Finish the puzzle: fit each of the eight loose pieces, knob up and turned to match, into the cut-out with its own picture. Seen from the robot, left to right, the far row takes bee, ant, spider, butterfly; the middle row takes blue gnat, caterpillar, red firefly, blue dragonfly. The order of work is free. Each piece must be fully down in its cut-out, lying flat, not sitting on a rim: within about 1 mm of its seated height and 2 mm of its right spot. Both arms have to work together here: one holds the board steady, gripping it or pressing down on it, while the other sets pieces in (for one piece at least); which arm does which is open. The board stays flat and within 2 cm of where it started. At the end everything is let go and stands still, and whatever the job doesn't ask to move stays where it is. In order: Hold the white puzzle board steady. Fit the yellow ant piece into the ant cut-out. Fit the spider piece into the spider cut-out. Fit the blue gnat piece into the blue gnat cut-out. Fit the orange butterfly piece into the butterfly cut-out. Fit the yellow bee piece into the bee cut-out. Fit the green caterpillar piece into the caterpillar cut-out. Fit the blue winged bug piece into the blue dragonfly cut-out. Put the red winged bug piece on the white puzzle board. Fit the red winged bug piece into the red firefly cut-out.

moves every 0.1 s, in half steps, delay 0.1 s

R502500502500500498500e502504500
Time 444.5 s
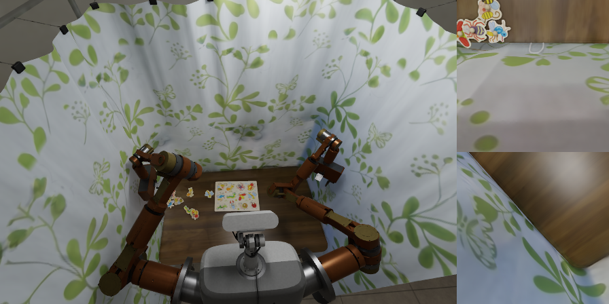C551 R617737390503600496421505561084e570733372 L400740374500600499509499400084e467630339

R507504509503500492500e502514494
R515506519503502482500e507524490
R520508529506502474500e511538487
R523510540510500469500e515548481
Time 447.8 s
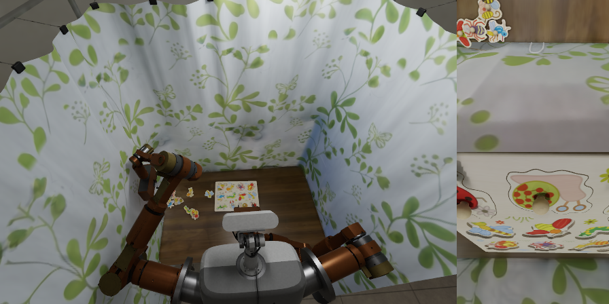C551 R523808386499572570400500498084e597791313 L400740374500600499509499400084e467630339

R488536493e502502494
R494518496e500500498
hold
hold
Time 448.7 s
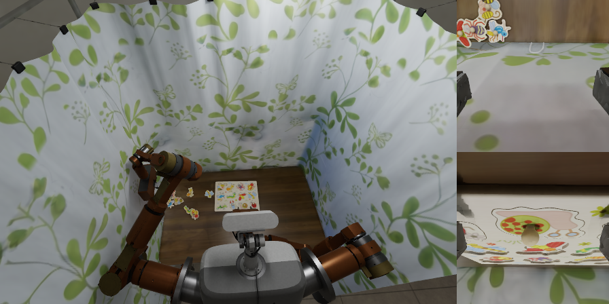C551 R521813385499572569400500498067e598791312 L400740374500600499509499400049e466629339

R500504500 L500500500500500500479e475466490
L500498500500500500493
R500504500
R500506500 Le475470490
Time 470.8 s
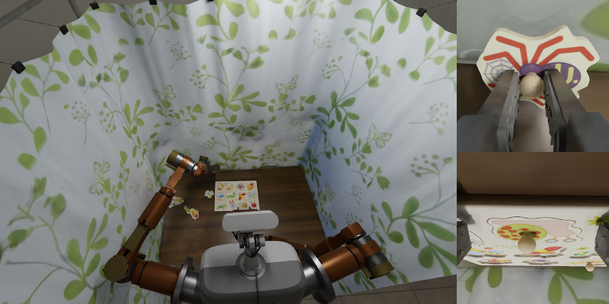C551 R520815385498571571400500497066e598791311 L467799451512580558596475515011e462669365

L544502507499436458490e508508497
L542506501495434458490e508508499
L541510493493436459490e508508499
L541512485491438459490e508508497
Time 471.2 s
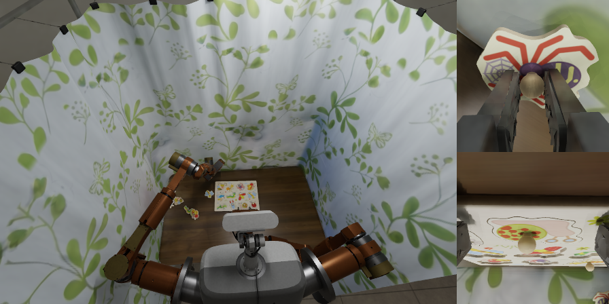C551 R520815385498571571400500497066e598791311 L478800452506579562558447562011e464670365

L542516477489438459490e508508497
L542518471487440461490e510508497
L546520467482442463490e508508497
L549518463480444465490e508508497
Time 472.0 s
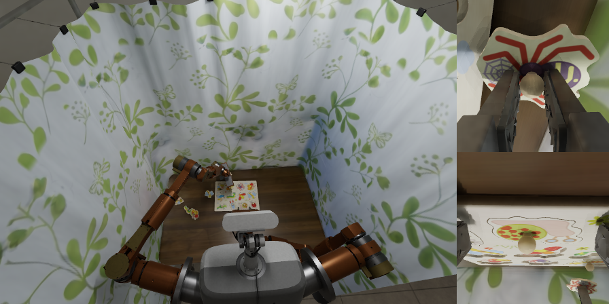C551 R520815385498571571400500497066e598791311 L499807438506590543460463584011e467673364

L551508459482462475490e504506498
L548506465481466477490e504506498
L546504469481472479490e504506498
L542502473485476483490e504504498
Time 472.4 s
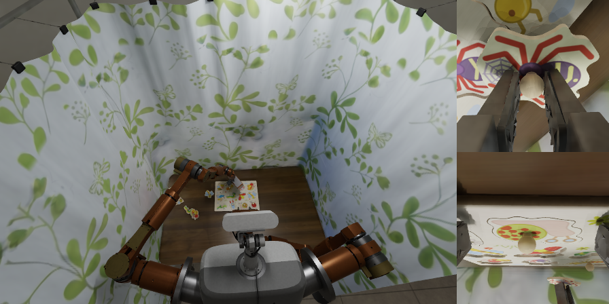C551 R520815385498571571400500497066e598791311 L508808430512594533436482575011e468674363

L536500476487478485490e504504498
L529500480489484487490e502502500
L519500487493490491490e502502500
L511500493496494496490e502502500
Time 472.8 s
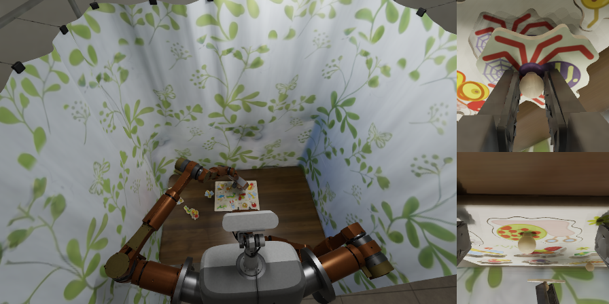C551 R520815385498571571400500497066e598791311 L516808426518595526425496566011e468674363

L504500496e500502500
hold
hold
hold
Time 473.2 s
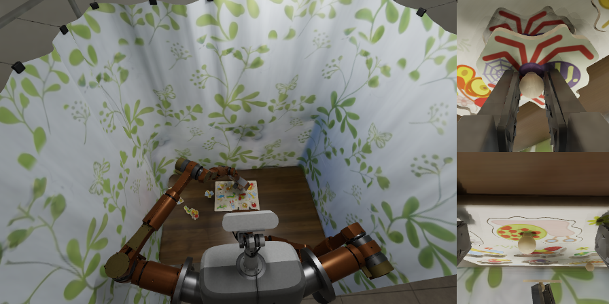C551 R520815385498571571400500497066e598791311 L517808425519595526423498564011e468675363

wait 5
L500506502
L502510500
L500510498
L500510500
L500508500500502500490
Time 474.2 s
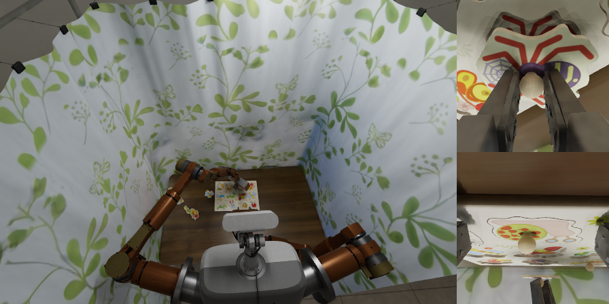C551 R520815385498571571400500497066e598791311 L517810424519595525423498564011e468676363

L500508500
L500508500
L500506500
L500504500
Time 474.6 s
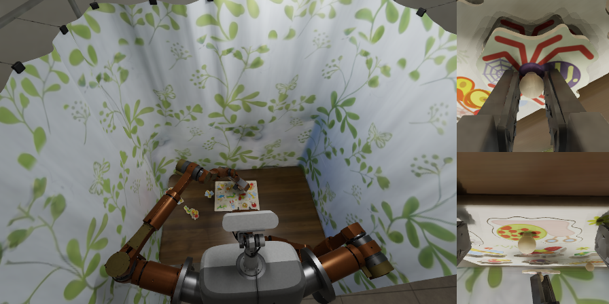C551 R520815385498571571400500497066e598791311 L517812424519595525424498565011e468678364

L502504500
L502506498
L500506500
L500504500e489504507
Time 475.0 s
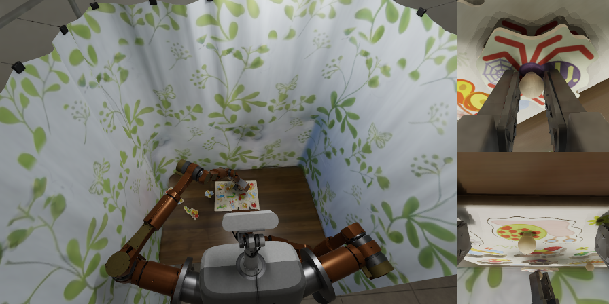C551 R520815385498571571400500497066e598791311 L518812424519595525424498565011e468679364

L500504500500502500490e489504507
L500504500
L500504500
L500504500
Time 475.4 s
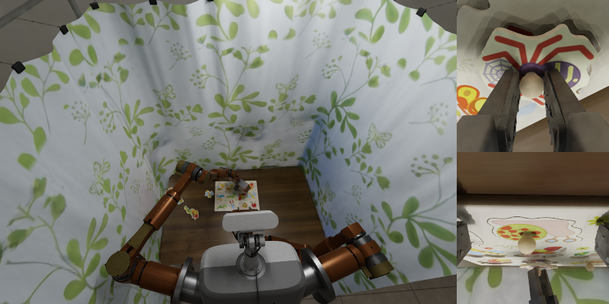C551 R520815385498571571400500497066e598791311 L518814423519595525425498566011e468680364

L500506500
L500504502
hold
hold
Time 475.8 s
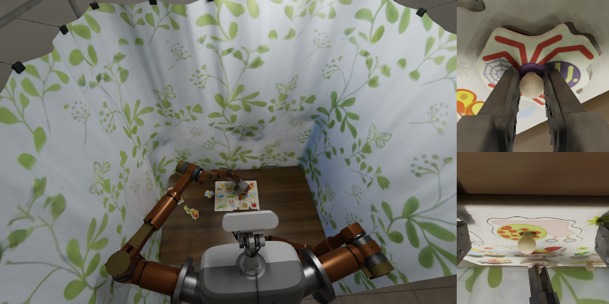C551 R520815385498571571400500497066e598791311 L518814424520595525425498566011e467680365

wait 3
L498500502502502500490
L496500502
L496500502
hold
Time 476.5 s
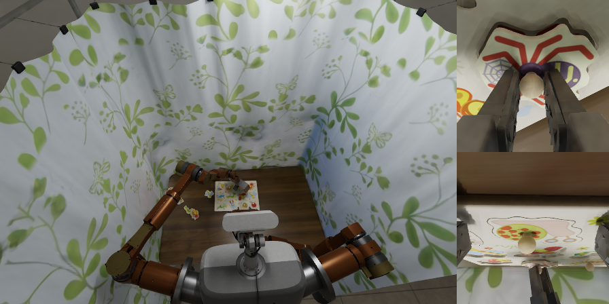C551 R520815385498571571400500497066e598791311 L518814424520595526425497566011e467680365

hold
L500502500
L500504500
hold
L500504500
L500506500
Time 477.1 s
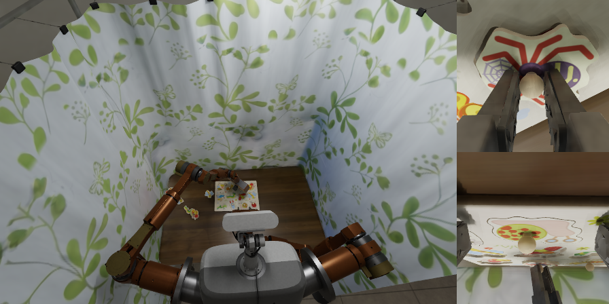C551 R520815385498571571400500497066e598791311 L517815425520595526425497566011e467681365

L500504500
L500500500
hold
L500500500
hold
L500498500
L500496500
L500494500
L500494500
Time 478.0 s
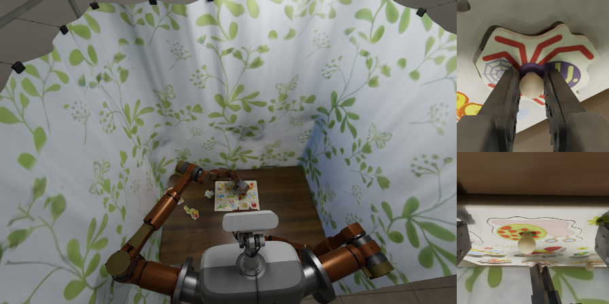C551 R520815385498571571400500497066e598791311 L517815425520595526425497566011e467681365

L500496500
L502496498
L502498498
L502500498
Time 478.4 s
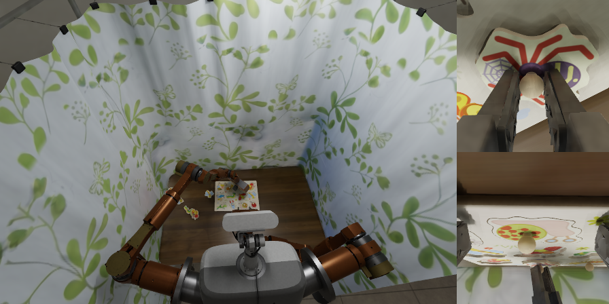C551 R520815385498571571400500497066e598791311 L517815424519595526425497567011e467680365

L500502500
hold
L500502500
L500504500
L500504500
L500504500
L500504500
L500500500
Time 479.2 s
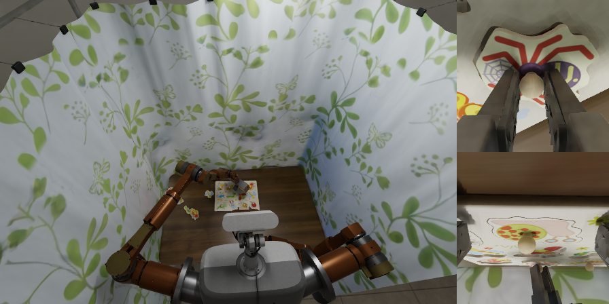C551 R520815385498571571400500497066e598791311 L517815425520595526425497566011e467681365

L500500500
L500500500
L498496498
hold
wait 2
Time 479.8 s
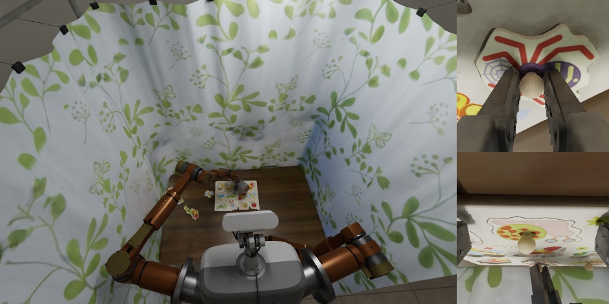C551 R520815385498571571400500497066e598791311 L517815425520594526425497567011e467681365

hold
L500498500
L500496500
L500496500
L500496500
L500494500
L502496500
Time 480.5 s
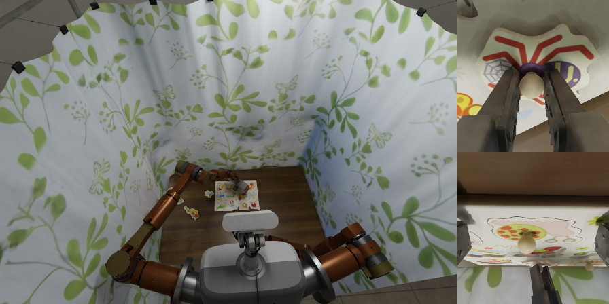C551 R520815385498571571400500497066e598791311 L517815424520595526425498566011e467680365

L504498500
L504498500
L502500500
L500502500e489504507
L500502502e489504507
L500504502
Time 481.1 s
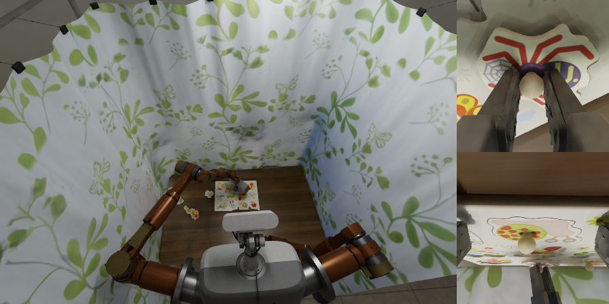C551 R520815385498571571400500497066e598791311 L518815423519595525425497566011e467680365

L500506502
L502504502
L500504500
L500504500
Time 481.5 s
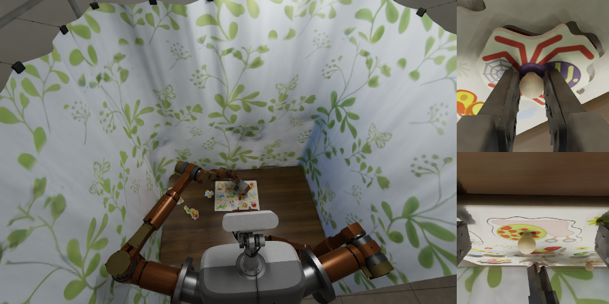C551 R520815385498571571400500497066e598791311 L518815424520594526425498566011e466681366

L500504502
L500500500
L500500500
L500500500
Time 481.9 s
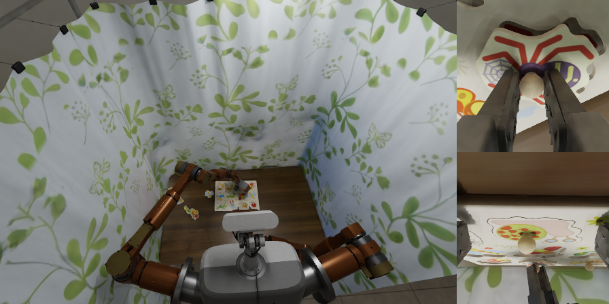C551 R520815385498571571400500497066e598791311 L519815424520594526425498566011e466681366

hold
L498498500
L498496500
L500496502
L500494502
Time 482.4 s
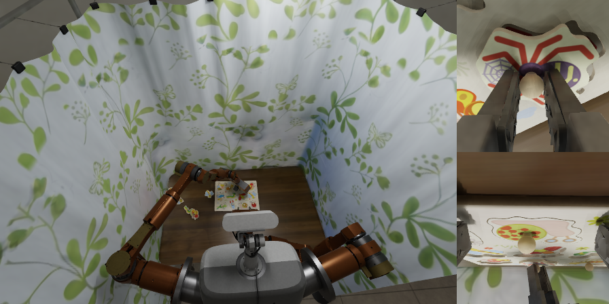C551 R520815385498571571400500497066e598791311 L518815424520594526425498566011e466681365

L500494500
L498496500
L496500502
L496500502
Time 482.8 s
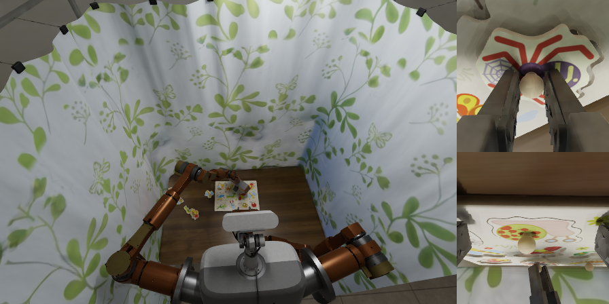C551 R520815385498571571400500497066e598791311 L518815423520595525425498566011e466680366

L496498502
hold
L500500502
L500504502
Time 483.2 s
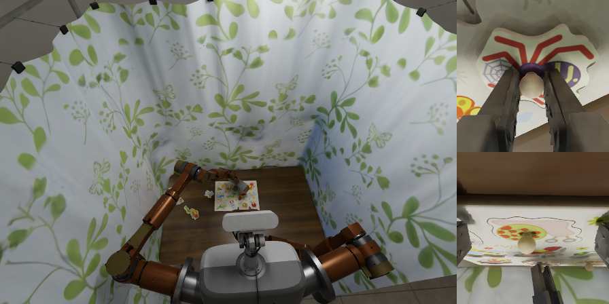C551 R520815385498571571400500497066e598791311 L517815423520595526425498566011e466680366

L500504502
L500504502
L500504500
L500504500
L500506500
L500506500
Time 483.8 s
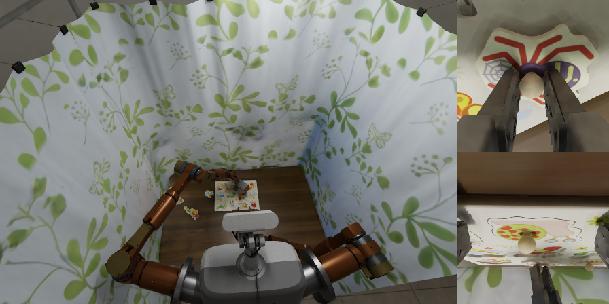C551 R520815385498571571400500497066e598791311 L517815424520594526425498566011e466681366

L500506500
hold
hold
hold
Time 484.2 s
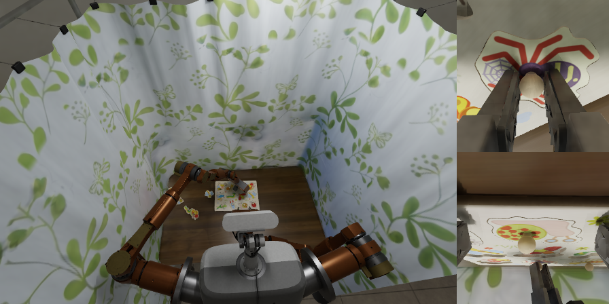C551 R520815385498571571400500497066e598791311 L517816424520594526425498566011e466681366

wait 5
L500500500500500500517
L500500500500500500517
L500502500500500500506
hold
hold
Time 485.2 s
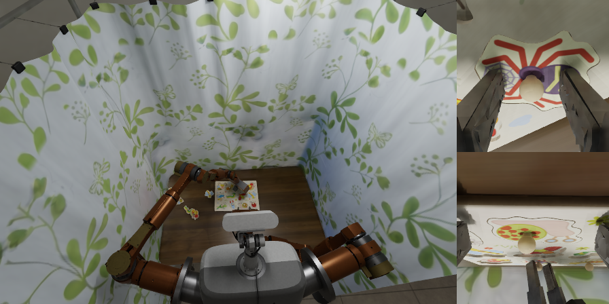C551 R520815385498571571400500497066e598791311 L517816424520594526425498566027e466681366

hold
L500494500
L500488500
L500462500
L500436500
L502428502
L502428504
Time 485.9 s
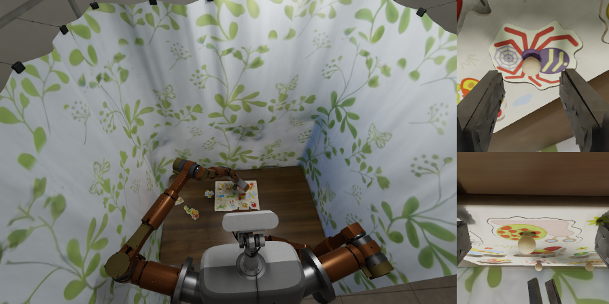C551 R520815385498571571400500497066e598791311 L517806423520595526425497566027e465672365

L500428504
L500428504
L502428502
L502428502
